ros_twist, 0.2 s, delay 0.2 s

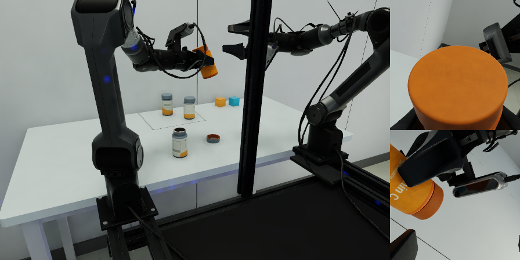R 201 -84 368, 36 93 7, -69 22 69, 84. L 252 -29 296, 11 -98 -16, -95 -15 28, 51. Camera -546 377 446, 83 -39 -40, -42 -91 0

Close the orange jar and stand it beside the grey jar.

right_twist: {linear: {x: 0.021, y: -0.017, z: -0.055}, angular: {x: 0.09, y: 0.45, z: -0.10}}
right_gripper: {position: 0.084}
left_twist: {linear: {x: 0.098, y: 0.007, z: -0.057}, angular: {x: 0.09, y: -0.03, z: 0.20}}
left_gripper: {position: 0.045}
